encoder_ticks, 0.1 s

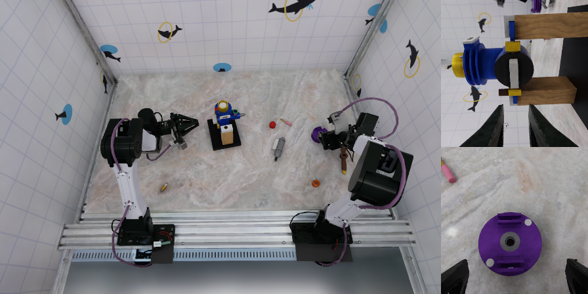R joints -24 94 45 -7 -28 -34, 370 -390 59, 66 21 -72, 31 -95 1, 77. L joints -1 126 53 71 80 94, 405 137 114, 17 -99 -1, 3 2 -100, 20. Camera -174 2 945, 49 4 -87, 0 -100 -4
1779,3113,2564,1966,1731,1655,77,2035,3483,2646,2860,2959,3113,20

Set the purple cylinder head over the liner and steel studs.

1773,3115,2551,1982,1704,1642,78,2035,3483,2646,2860,2959,3113,19
